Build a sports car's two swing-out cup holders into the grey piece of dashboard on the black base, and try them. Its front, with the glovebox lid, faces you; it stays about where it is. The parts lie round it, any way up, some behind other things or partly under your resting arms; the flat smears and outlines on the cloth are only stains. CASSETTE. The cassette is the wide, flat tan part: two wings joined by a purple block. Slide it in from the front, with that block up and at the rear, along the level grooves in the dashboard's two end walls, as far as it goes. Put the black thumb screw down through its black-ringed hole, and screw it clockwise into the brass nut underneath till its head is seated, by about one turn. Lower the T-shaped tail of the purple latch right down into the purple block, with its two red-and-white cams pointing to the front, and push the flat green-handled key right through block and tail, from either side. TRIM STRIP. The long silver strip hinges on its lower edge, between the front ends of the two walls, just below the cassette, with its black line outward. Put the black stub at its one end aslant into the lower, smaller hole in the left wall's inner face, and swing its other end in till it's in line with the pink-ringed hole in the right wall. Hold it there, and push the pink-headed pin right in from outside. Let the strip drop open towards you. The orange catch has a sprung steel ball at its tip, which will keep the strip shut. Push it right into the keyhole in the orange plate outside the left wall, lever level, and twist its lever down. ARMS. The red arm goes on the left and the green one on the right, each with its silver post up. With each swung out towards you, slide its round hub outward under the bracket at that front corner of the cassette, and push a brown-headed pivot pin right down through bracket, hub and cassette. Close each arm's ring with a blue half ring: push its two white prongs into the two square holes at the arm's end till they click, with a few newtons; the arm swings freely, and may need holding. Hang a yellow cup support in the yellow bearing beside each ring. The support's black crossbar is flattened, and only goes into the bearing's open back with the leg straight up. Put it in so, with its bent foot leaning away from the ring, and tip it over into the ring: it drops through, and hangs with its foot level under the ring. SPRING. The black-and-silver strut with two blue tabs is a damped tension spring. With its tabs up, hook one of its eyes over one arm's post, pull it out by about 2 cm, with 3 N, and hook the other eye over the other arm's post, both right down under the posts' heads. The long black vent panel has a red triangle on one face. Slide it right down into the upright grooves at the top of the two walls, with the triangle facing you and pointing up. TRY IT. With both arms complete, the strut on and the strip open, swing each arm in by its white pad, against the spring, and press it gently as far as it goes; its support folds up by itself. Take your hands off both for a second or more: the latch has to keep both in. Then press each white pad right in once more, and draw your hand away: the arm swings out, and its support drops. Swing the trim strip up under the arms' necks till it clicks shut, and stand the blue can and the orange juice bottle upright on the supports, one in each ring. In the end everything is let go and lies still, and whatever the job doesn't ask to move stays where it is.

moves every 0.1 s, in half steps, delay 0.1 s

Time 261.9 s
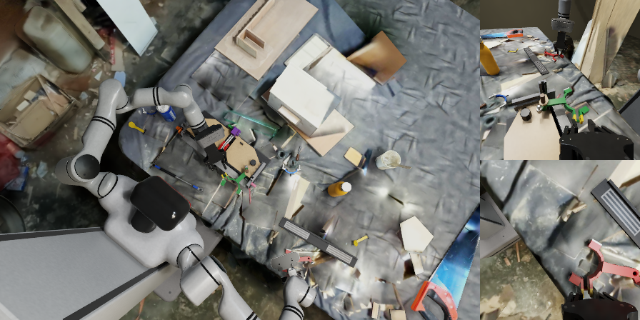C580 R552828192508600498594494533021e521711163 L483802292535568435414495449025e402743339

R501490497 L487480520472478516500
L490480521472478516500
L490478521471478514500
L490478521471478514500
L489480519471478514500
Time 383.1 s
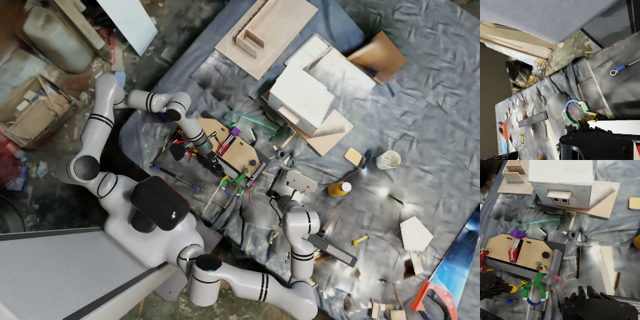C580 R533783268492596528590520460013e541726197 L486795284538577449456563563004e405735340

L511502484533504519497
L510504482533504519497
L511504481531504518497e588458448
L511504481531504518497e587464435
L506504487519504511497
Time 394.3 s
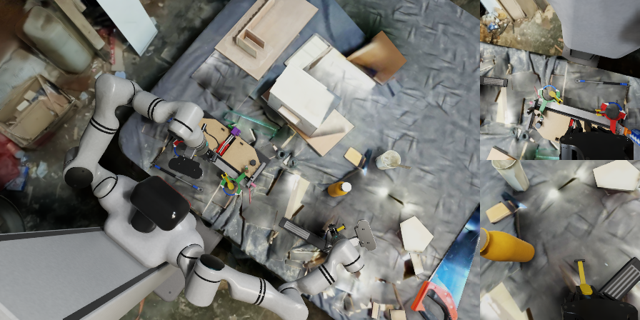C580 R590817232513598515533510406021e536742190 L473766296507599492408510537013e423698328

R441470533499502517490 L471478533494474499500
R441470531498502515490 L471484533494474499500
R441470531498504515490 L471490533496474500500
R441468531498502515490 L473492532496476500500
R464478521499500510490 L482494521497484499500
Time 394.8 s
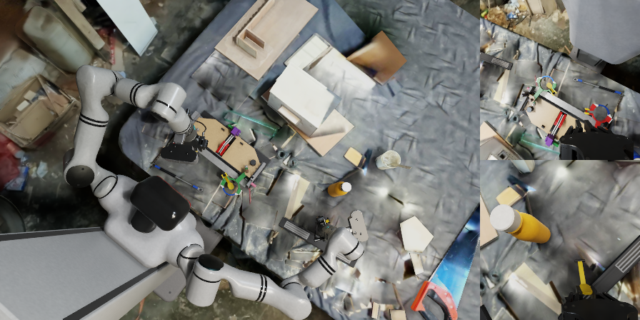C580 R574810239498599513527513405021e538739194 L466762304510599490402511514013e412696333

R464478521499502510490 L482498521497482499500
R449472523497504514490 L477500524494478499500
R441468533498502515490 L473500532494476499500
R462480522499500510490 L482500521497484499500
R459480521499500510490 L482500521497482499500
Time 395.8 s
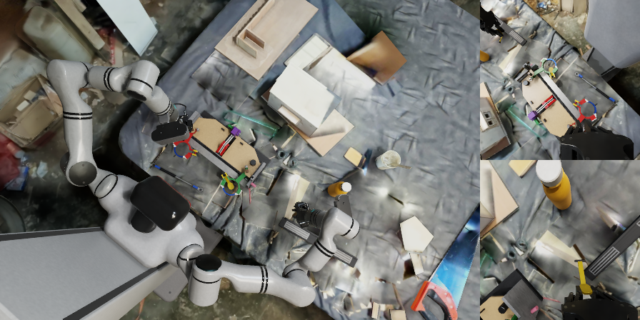C580 R551799251477597509519514403021e540736203 L455761315515598488403512479013e394696338

R436468534501502516490e505480516 L473502532494474499500e457510506
R459480521500500512490e505476504 L481504522497484499500
R465478520499502510490 L482502521497484499500
R451472527499506513490 L477500524494478499500
R439468532499502517490 L471500533494474499500
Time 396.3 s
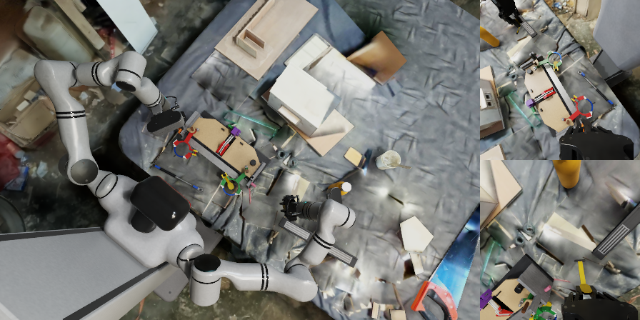C580 R538793257466594509513514402021e541733207 L450761321518597487409512461013e385697339

R459480521500500512490e504480510 L482500521497482499500
R459480521499502510490e503478505 L482500521497482499500
R451470524499504513490 L477500524494478499500
R439466532501502516490 L470502531496474500500
R460480519499500510490 L482500521497484499500
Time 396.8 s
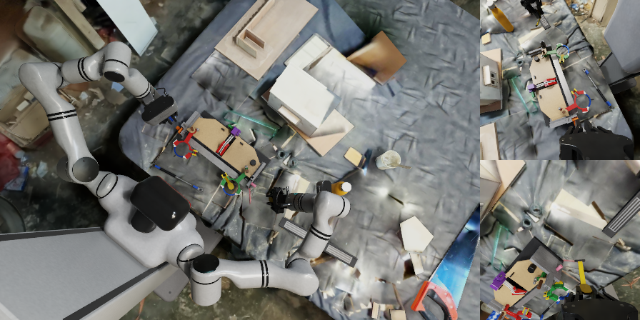C580 R525787263455589509508514401021e542731211 L443761328521597487418510444013e376697337

R459480521499500510490e500484512 L482500521497484499500
R445474526498502515490e500482514 L478500526494478499500
R439466532501504516490 L473500532494474499500
R464478521499502510490 L482500521497482499500
R461480520499500510490 L482502521497482499500
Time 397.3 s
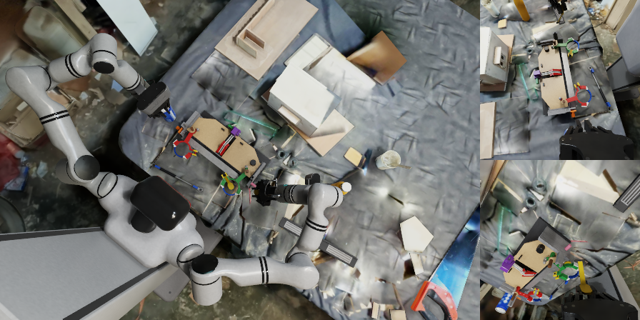C580 R512781269445583509504513401021e541729215 L438761334524596488429509430013e368696335

R445474526498504515490 L477500527496478498500
R436468529499502517490e499492520 L470500531496474500500
R459478521499500510490e500488512 L481500519496482500500e482504495
R461484525499502510490 L481502522497482499500
R447488532500504514490 L472504530494476499500
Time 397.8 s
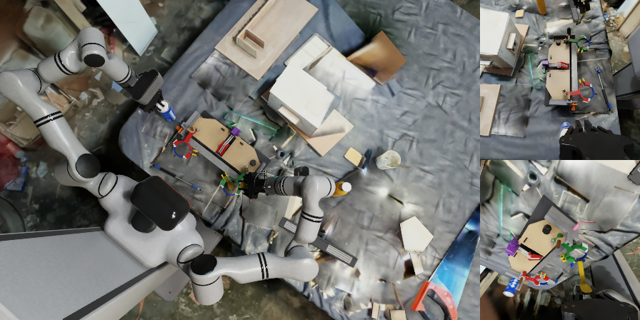C580 R501775275437577509500511401021e541729220 L433761339527596489442507419013e363695332

R439488534499502517490 L469502534494472499500
R442500535498502515490 L473504532494474499500
R443510541498504515490 L473508529496474500500
R447514539498504515490 L475510528496476500500
R449522540499502513490 L481526519497484499500
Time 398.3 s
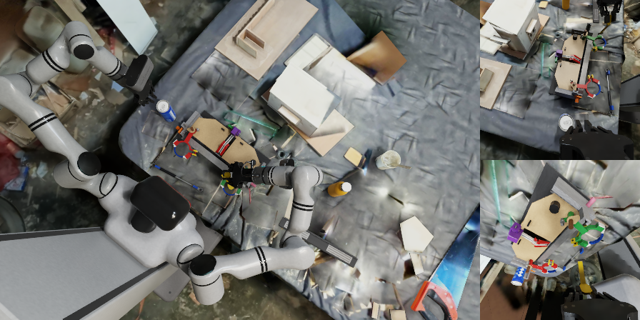C580 R487775284427568510495509401021e539734226 L426762347529595491462503408013e357694328

R452532540499502513490 L485544514497488499500
R451538543499504513490 L486552511497490499500
R470524527498502508490 L489534509498494501500
R471522526498502508490 L495544503
R463530535499502510490 L500562500
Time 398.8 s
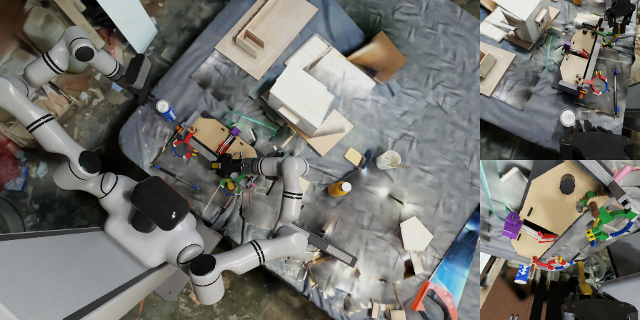C580 R476782293421561511491507401021e534742233 L424771350531595492470502405013e354696327

R455536538498502511490 L497572499
R466526529498502508490 L498552501e492534510
R472522523500502507490 L498526501e494522506
R476520522500502507490 L499508498
R477518520499500506490
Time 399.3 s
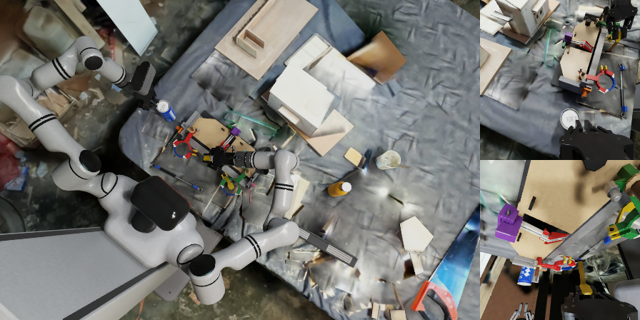C580 R468789300417554512489505401021e529747239 L423782350530595492470502405013e353702329

R480514517498500504490
R485512514498500504490
R488510510
R488510508499502503490
R489508509
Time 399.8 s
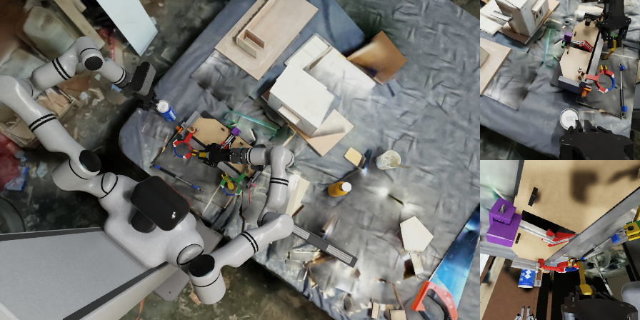C580 R464793304415551512488504401021e525749243 L423783350530595492470501405013e353702329

R494510509
R492510510499500503490
R494506506
R496500500
hold
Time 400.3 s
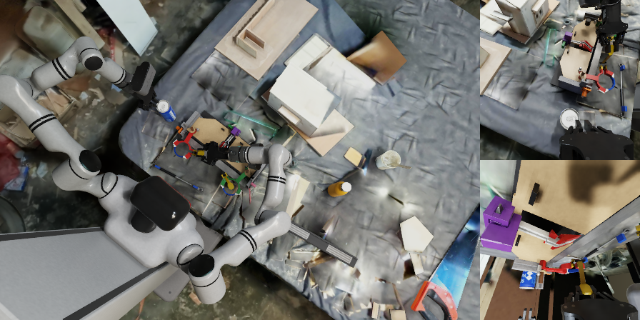C580 R462795306414550513487503401021e523750244 L423783350530595492470501405013e353702329

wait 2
R492498503
R485498507496500498490
R484500508
R486500504499502498490
R489502502500506500490
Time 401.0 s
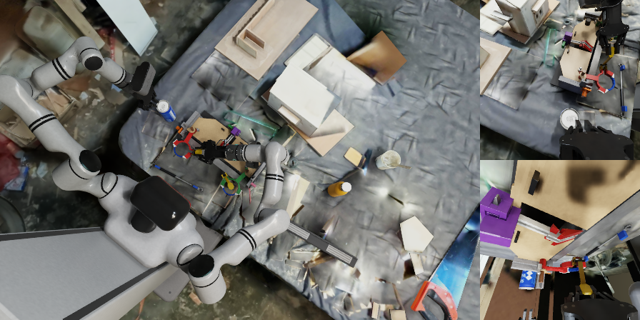C580 R460794307415551512487502401021e523750245 L423783350530595492470501405013e353702329

R494504502500506500490
R497502502500510500490
R498500504500514500490
R499502506500522500490
R496500505501528502490
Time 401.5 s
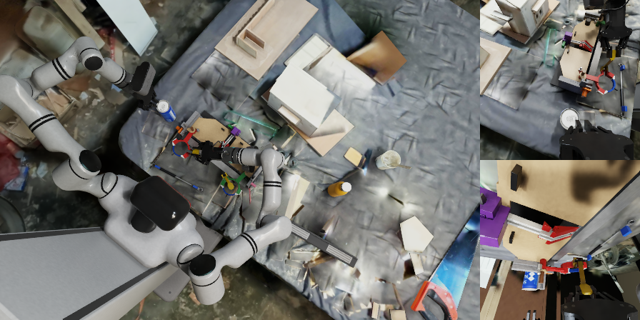C580 R457794307416551519478501402021e525754240 L423783350530595492470501405013e353702329

R496500505503520501490
R494500506503510501490
R496500505
hold
hold
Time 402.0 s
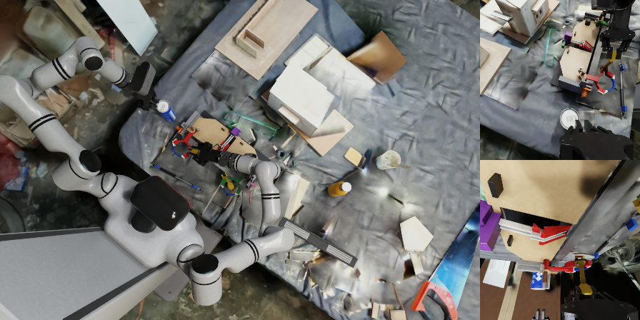C580 R456794308419550530467502406021e527757232 L423783350530595492470501405013e353702329

hold
R498500501500502504490
R497498502501504509490
R497498502502502506490
hold
hold
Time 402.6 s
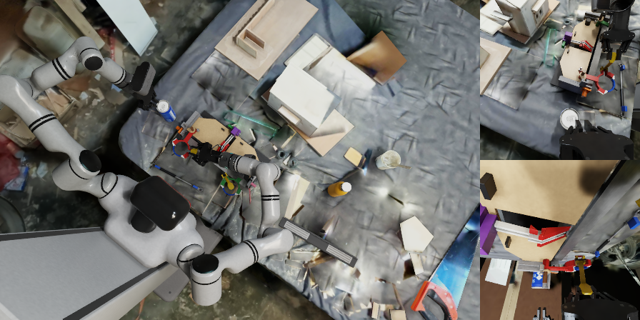C580 R456795308418548531465501406021e526758231 L423783350530595492470501405013e353702329

hold
R492498503494502487490
R483498506492502472490
R480500506493498464490
R483502506491498463490
R483502506491496463490
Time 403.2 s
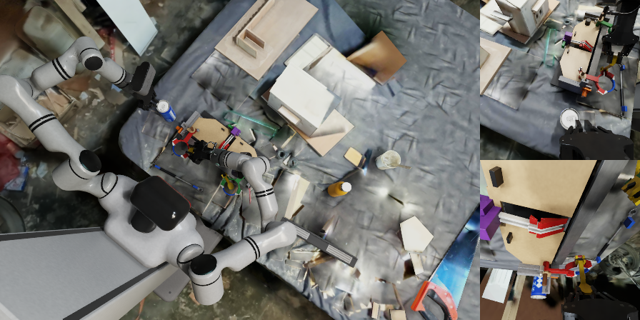C580 R453795310429564529463500407021e527751237 L423783350530595492470501405013e353702329

R483502506491496463490
R483504506489498464490
R483506506490498466490
R483508506490498466490
R483510506489498464490
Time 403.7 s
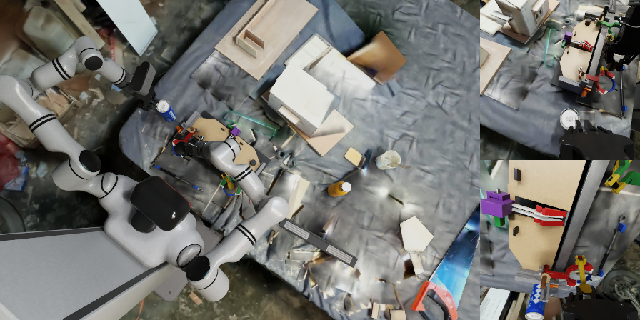C580 R448796311452585520463501407021e521734254 L423783350530595492470501405013e353702329

R484510505490496466490
R486508504492496472490
R489506502493500478490
R489508502493500478490
R490510504492500477490
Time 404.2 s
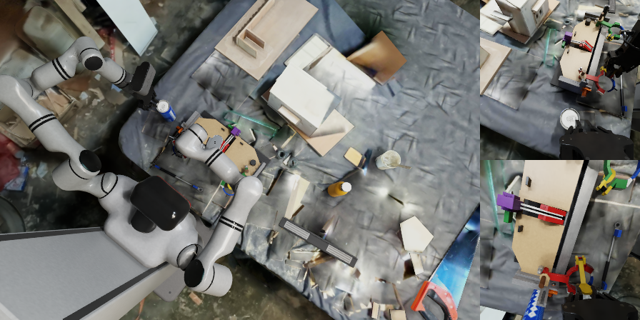C580 R445799312475596512464502407021e504724267 L423783350530595492470501405013e353702329

R489510502492500477490
R493504500496498486490
R494500499
hold
hold
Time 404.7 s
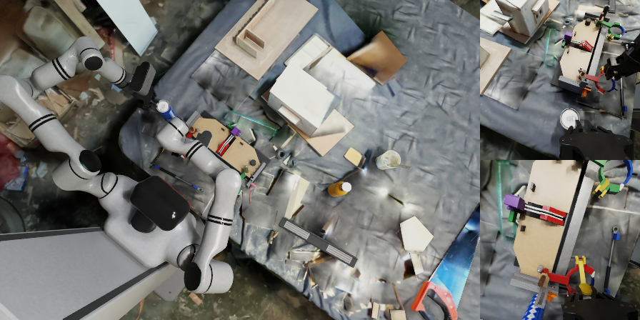C580 R444800313487599508465503406021e493721271 L423783350530595492470501405013e353702329

hold
R500500500500500500514
R500500500500500500511
R500500500500500500508
hold
hold
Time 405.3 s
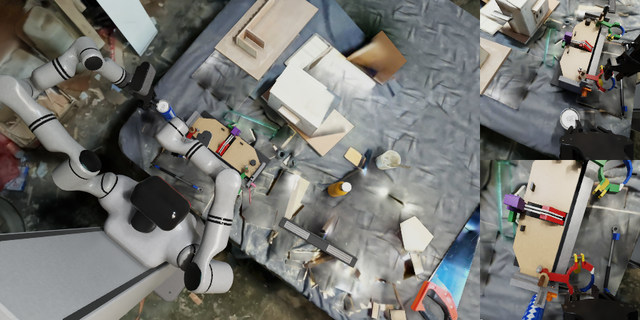C580 R444800313487599508465503406031e493720271 L423783350530595492470501405013e353702329

hold
R504480500
R506462498
R507450500
R508450497
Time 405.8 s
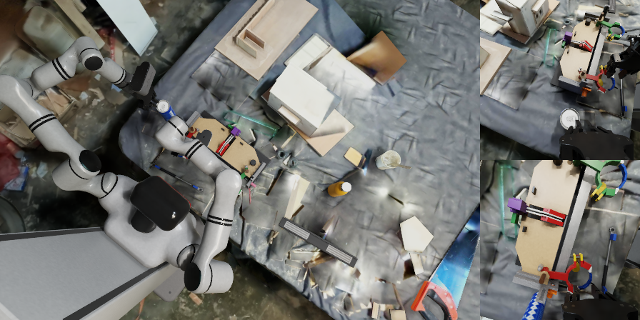C580 R444795312487599507465502406031e493718271 L423783350530595492470501405013e353702329

R507470500
R504490502
hold
hold
L493518478498502494509
L488536455495504489509
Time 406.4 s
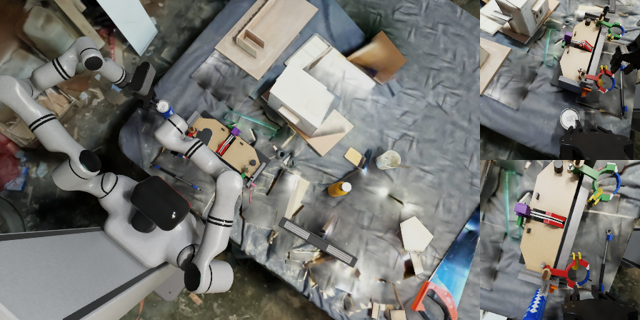C580 R445791312487599508465503406031e493715270 L423783349531595492469502405014e352702328

L482544445492502488506
L483542447492502488500
L482542445492504488500
L484542449492504488500
L484542446491502487500
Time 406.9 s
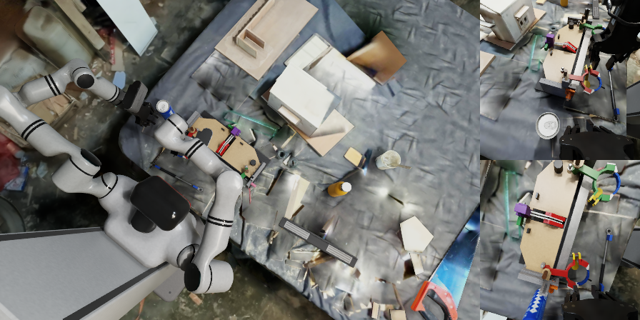C580 R445791312487599508465503406031e493715270 L420793336541590486464502407021e343704321

L486542445491502487500
L486542445491502489500
L487542446492504488500
L485542443493504485500e465556461
L486542445491502487500e468558457
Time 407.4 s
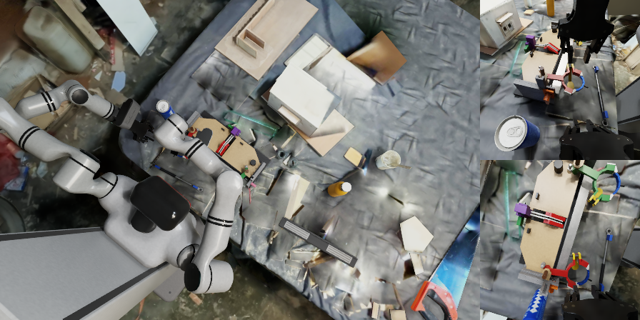C580 R445790312487599508465503406031e494715270 L416804322550584479460501408021e335713313

L488542444491502487500
L488540444491504487500
L489538450492502488500
L494524468496500493500
L495518474494500494500
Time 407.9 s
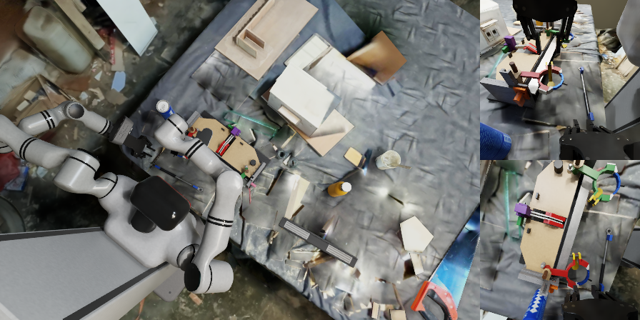C580 R445790312487599508465503406031e494715270 L413814309558577472456500410021e329725303

L494518475496502493500
L494518473496502493500
L497514476497502495500
L498512482
L498510485498500497500
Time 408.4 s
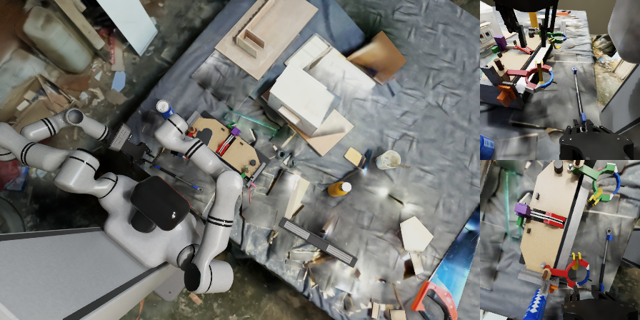C580 R445790312487599508465503406031e494715270 L412818303561573469455500411021e328730299

L497510488
L497510488496500498500
L497510488
L500506488498502497500
L500504493
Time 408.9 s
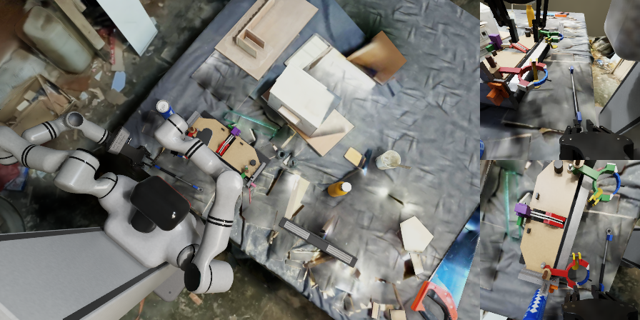C580 R445790312487599508465503406031e494715270 L411820301562571468454500411021e328733296

hold
hold
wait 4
L511512495
L519522493
L517518496
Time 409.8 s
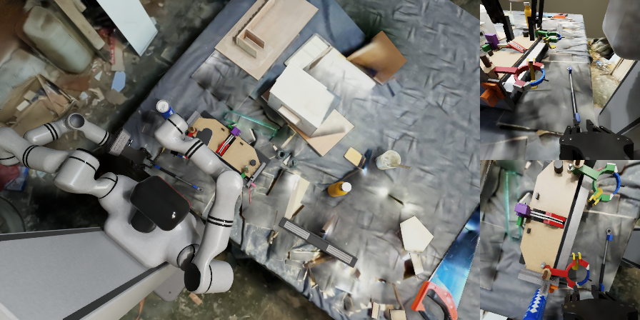C580 R445790312487599508465503406031e494715270 L412822299563571467453500412021e328735296

L514514496
L512514497
L512512497
L507508500
L506508498
